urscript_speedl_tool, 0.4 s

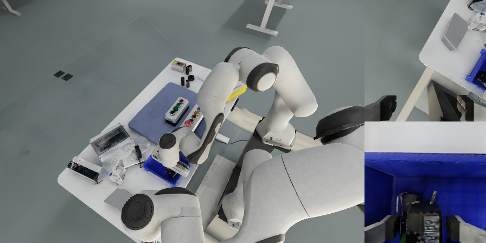R -62 960 387, -1 100 0, -86 0 51, 57. L -93 712 80, 0 100 0, 1 0 100, 76. Camera 995, 0 82 58, 100 0 0

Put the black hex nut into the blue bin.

speedl(in_tool([-0.001, -0.001, -0.011, 0.00, 0.00, 0.00]), a=5) # right
rq_move(71) # right
speedl(in_tool([0.000, 0.000, 0.000, 0.00, 0.00, 0.00]), a=5) # left
rq_move(0) # left
